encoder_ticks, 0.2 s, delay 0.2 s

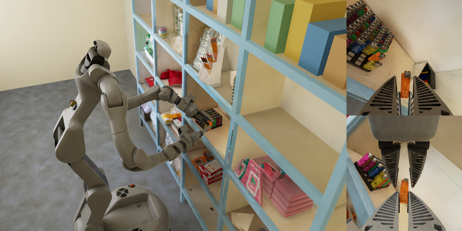R joints -53 -44 -41 -96 -16 6 -26, 597 -96 99, 91 41 -3, 28 -58 77, 22. L joints 49 -5 16 -109 -77 32 51, 622 -62 117, 71 -41 -57, 27 -58 76, 42. Base. Camera -183 -1477 1269, 30 77 -56, 93 -37 0
1443,1549,1584,955,1864,2113,1757,22,2602,1987,2225,809,1174,2418,2630,42,0,0,2048

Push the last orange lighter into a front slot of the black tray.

1443,1549,1584,956,1864,2113,1757,12,2588,1996,2233,808,1176,2431,2643,31,0,0,2048
